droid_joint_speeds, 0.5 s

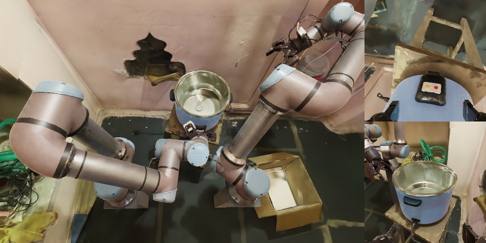R joints 50 -57 50 -34 -62 23, 557 -441 349, -20 78 -59, 97 25 0, 87. L joints -7 -99 134 -130 -52 -97, 248 -93 168, 61 -15 -78, 2 99 -17, 88. Camera -141 18 1049, 46 -2 -89, -2 -100 1

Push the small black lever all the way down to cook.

done
